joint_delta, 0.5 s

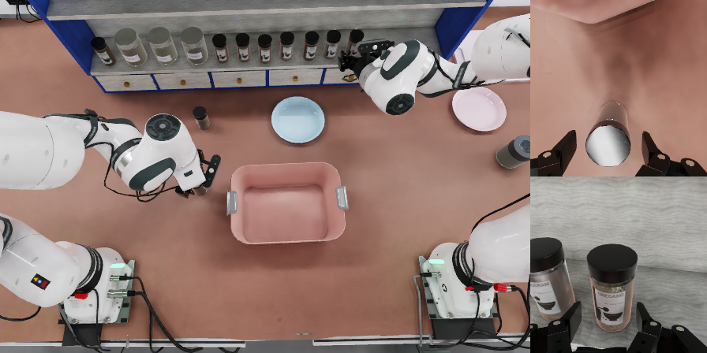R joints -7 28 30 -118 -147 149 144, 674 -265 155, 87 15 -46, 17 -99 0, 63. L joints -31 -4 -17 -159 0 155 60, 257 242 81, 0 0 -100, -95 32 0, 72. Camera -88 27 1045, 35 0 -94, -1 -100 -1

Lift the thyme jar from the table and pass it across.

R452397558389509485536499 L505496495500497496494440
